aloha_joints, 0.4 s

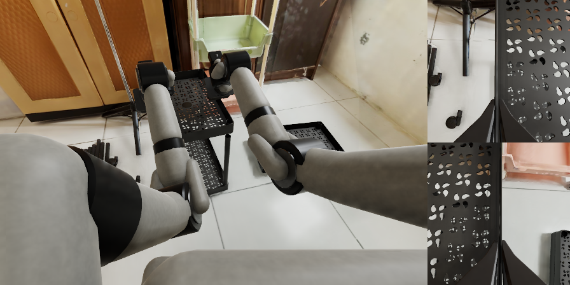R joints -28 -29 -4 -69 -14 63 -2, 708 54 348, 65 21 -73, 30 -95 -1, 4. L joints -13 -19 13 -109 -27 79 -7, 645 256 348, 65 20 -74, 29 -96 -1, 4. Torso joints 35. Base. Camera 65 60 759, 70 0 -71, 0 -100 0
[-0.230, -0.325, 0.235, -1.902, -0.477, 1.384, -0.130, 0.04, -0.489, -0.503, -0.077, -1.211, -0.245, 1.092, -0.043, 0.04, 0.035, 0.000, 0.000, 0.000]

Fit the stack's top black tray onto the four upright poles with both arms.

[-0.204, -0.346, 0.246, -1.899, -0.541, 1.350, -0.186, 0.00, -0.482, -0.503, -0.082, -1.184, -0.249, 1.061, -0.038, 0.00, 0.035, 0.000, 0.000, 0.000]
